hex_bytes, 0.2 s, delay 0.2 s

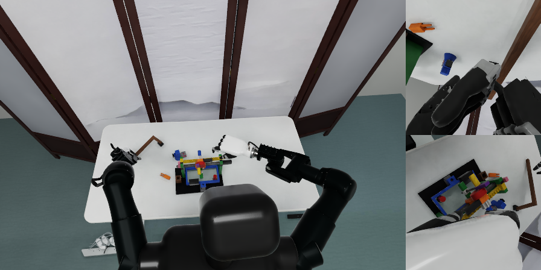R 56 933 539, -54 84 -3, -76 -47 44, 33, tips -18 138 186, -13 183 189, -25 143 149, -46 148 144, -68 151 138. L -341 1071 613, 59 72 38, -70 22 68, 34, tips 44 114 189, 44 186 194, 49 130 149, 69 134 140, 89 138 129. Camera 1182, -1 82 57, 100 1 0

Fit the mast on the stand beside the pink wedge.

82372F7B07749219249488008008008008008008008008008008008008008008007F587A86D7A785689FAF8800800800800800800800800800800800800800800800
